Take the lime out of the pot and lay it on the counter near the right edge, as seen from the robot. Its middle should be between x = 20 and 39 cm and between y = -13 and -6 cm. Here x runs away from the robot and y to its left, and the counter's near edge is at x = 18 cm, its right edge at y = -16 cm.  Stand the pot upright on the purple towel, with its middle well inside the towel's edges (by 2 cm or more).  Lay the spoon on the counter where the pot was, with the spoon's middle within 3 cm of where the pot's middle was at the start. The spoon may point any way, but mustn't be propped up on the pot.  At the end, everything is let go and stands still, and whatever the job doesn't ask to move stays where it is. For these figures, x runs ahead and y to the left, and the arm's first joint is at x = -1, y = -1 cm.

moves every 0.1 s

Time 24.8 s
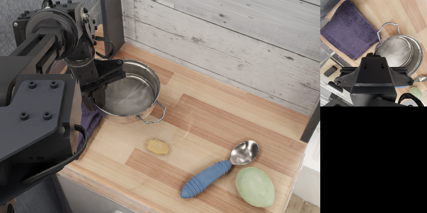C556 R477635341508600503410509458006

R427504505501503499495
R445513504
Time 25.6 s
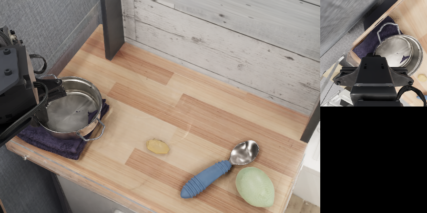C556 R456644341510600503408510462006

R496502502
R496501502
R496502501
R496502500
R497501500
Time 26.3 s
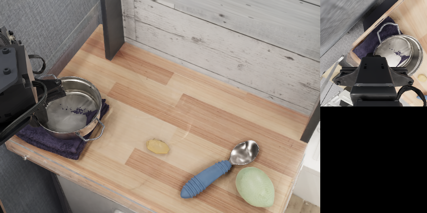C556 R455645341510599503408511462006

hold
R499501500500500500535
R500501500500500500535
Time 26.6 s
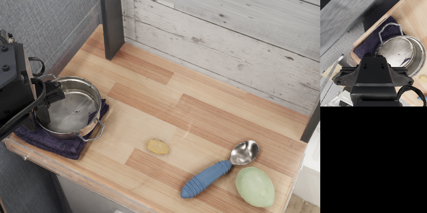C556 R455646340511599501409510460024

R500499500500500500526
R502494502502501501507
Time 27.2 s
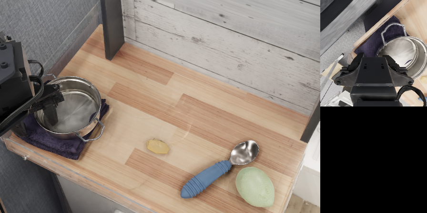C556 R455646340511599501409510460040

R501472501
R510468497500504501500
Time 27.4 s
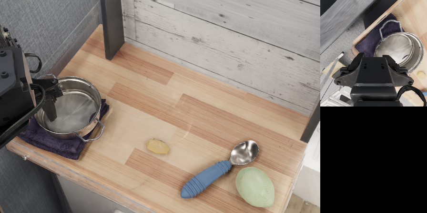C556 R455641339511599501409510460040

R519469495502508501500
R539481488502519501500
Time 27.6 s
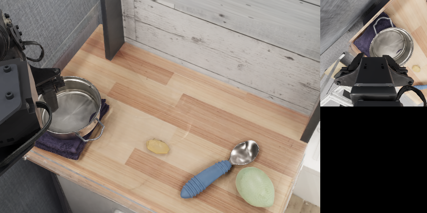C556 R457637339510599502408510463040

R555494479501529502500
R563501474500537503500
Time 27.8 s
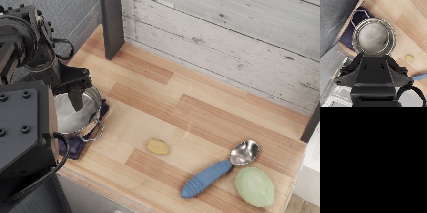C556 R469633337509600503402509485040

R564504472499541503500
R561503473500542503500
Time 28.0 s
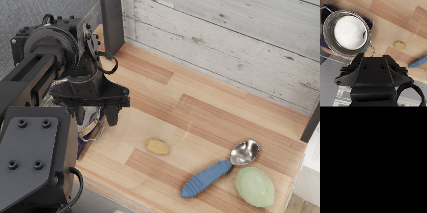C556 R481634333507600501401507512040

R560504473500543503500
R561504472500542504500
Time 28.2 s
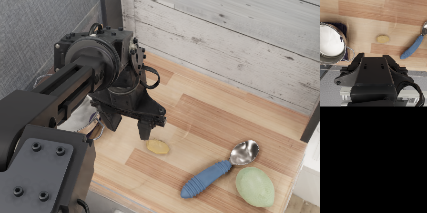C556 R490634330506600501406506533040

R562504470500541504500
R556508471499536503500
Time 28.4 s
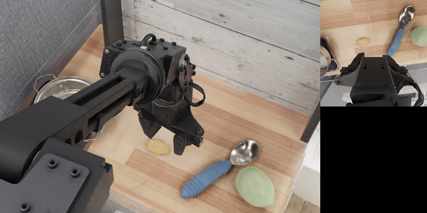C556 R504634324504600500420503561040

R550511473499529503500
R530519483499519502500
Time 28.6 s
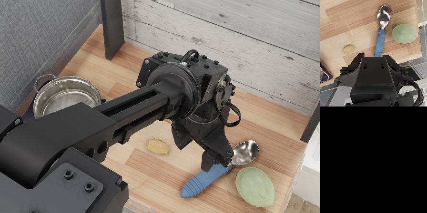C556 R513636320503600500432502573040

R514527490499512502500
R503520495498506502500
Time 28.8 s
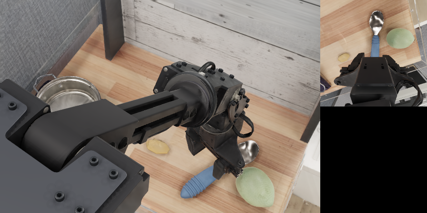C556 R515639320503600502435501576040

R499510496498503502500
R498505495
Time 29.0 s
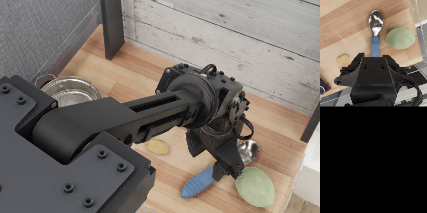C556 R515640320503600501436501577040

R499504496
R499504495
R498504495
R498504496
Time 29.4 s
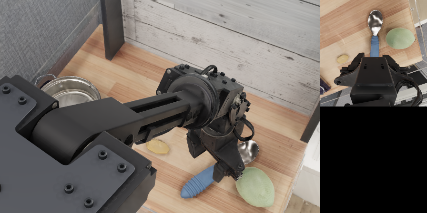C556 R516641320502600501437501577040

R499503497
R499502498
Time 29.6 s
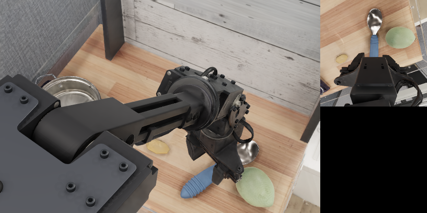C556 R515641319502600500437501578040

R500501499
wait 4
R496511499
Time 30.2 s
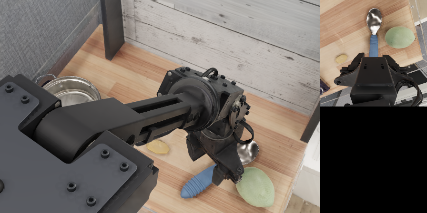C556 R515641319502600500437501578040

R493523498499499500500
R493525497
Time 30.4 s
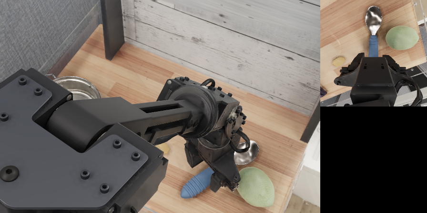C556 R515646318502600500438501578040

R496520499
R498510500
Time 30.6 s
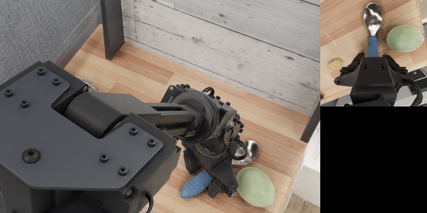C556 R515650318502600499438501578040

R498503500
hold
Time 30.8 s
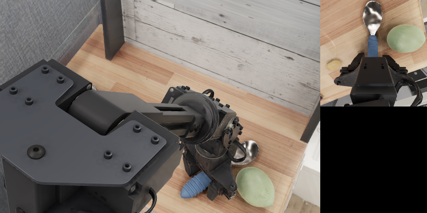C556 R515650318501600499438502578040

hold
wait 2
R499500501500499500460
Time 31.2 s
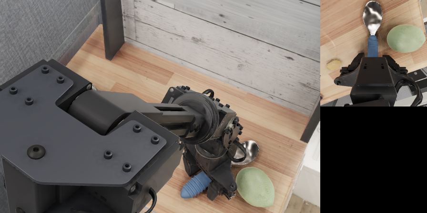C556 R515650318501600499438502578033

R499500501500499500460
R499500501500499500475
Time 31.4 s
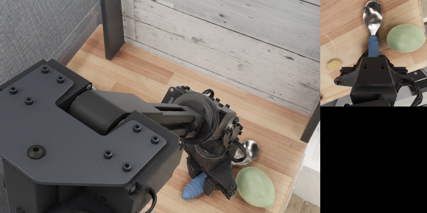C556 R515650318501600499438502578023

R499500501500500500478
R500500501500500500478
R500500501500499500478
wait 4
R500489500
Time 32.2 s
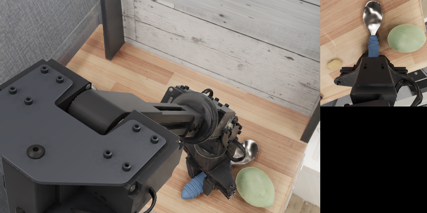C556 R514650318501600499438502578023

R500478500
R500465504500502500490
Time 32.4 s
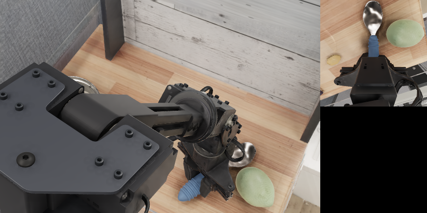C556 R513647316498600495438503579023

R503454511503503498490
R504464528503510497490
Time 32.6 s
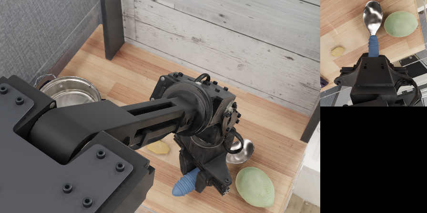C556 R512640317497600494443503582023

R507475546504518496490
R504488558503523498490
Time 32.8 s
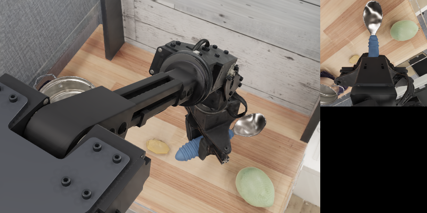C556 R513636327499600498458502591023

R503497562501527499490
R502510552500520499490
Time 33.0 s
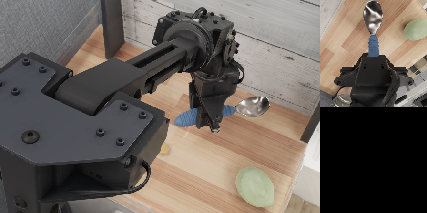C556 R513636337499600498476502597023

R501520540500512499490
R501530522500506499490
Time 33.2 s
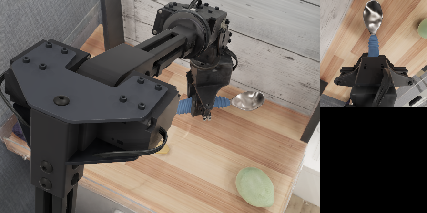C556 R512641343499600497483503599023

R502536511
R503527505
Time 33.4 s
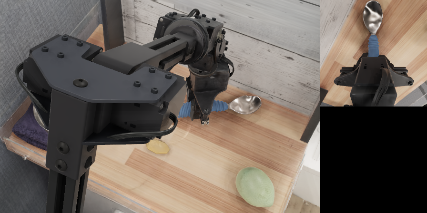C556 R512648345499600497484502599023

R502518502
R502507502
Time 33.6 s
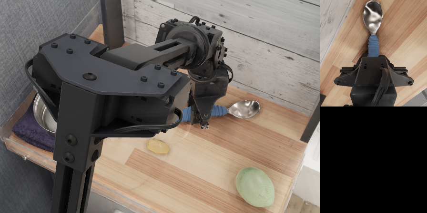C556 R513650346499600498484502599023

R502500502
R502500501
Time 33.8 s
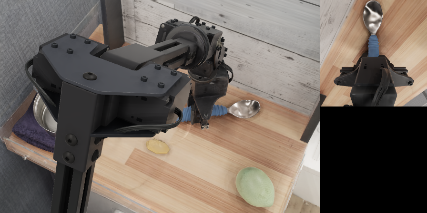C556 R513650346500600498484502599023

R502500502
R502500502
R502499503
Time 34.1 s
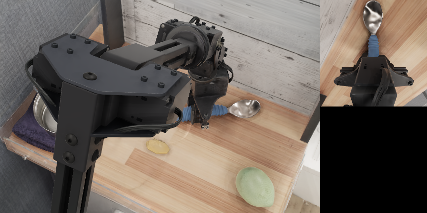C556 R513650346500600498484502599023

R502500502
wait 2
R500501500500500500516
R500500500500500500516
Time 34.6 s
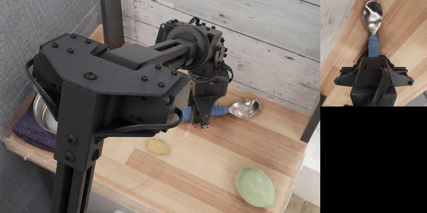C556 R513650346500600498484502599024

R501501500500500500513
R500498500
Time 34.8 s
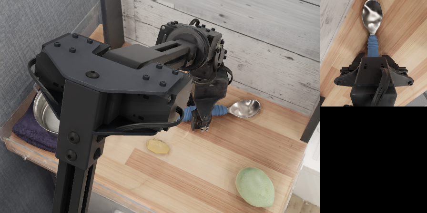C556 R513651345499600497484502599037

R500498500
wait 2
R500484498
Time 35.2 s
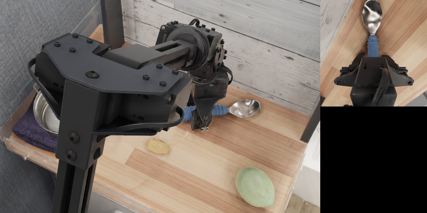C556 R513651345499600497484502599037

R501470496
R501451488
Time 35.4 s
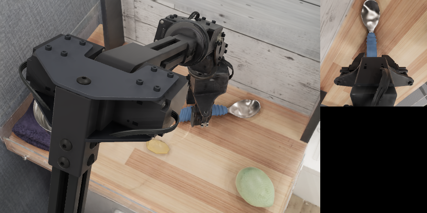C556 R512645344499600497484503599037

R502439481
R504446480
